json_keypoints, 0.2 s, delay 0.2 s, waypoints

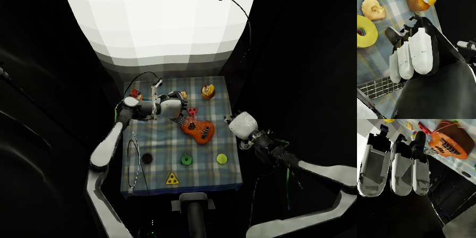R 403 -220 67, 2 42 -91, -87 -44 -22, 93, tips 37 135 71, 40 13 87, 26 79 3, 39 82 -12, 57 74 -22. L 589 33 43, 58 -13 -81, -26 -96 -3, 54, tips 21 -113 83, 23 -37 89, 19 -76 14, 35 -76 4, 52 -75 -7. Camera 71 33 1095, 37 -2 -93, -6 -100 -1
{"right": {"points": [400.9, -269.8, 176.4, 452.3, -194.9, 79.7, 353.8, -244.5, 55.0], "thumb": [36.5, 135.3, 71.1], "index": [39.6, 13.4, 87.2], "middle": [25.9, 79.4, 3.5], "ring": [39.2, 82.0, -12.1], "little": [56.6, 73.7, -21.7]}, "left": {"points": [520.1, 49.2, 139.5, 579.7, -2.6, 41.8, 599.1, 69.1, 43.9], "thumb": [21.1, -112.5, 82.5], "index": [22.6, -36.5, 88.8], "middle": [18.7, -76.0, 14.2], "ring": [35.1, -75.5, 3.6], "little": [51.8, -75.0, -7.0]}}

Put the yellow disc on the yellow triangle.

{"right": {"points": [400.9, -269.8, 176.4, 452.4, -194.9, 79.8, 353.9, -244.5, 55.0]}, "left": {"points": [529.0, 47.5, 125.6, 589.2, -2.4, 27.7, 607.7, 67.5, 30.1], "thumb": [21.3, -111.1, 82.4], "index": [22.8, -38.0, 88.5]}}
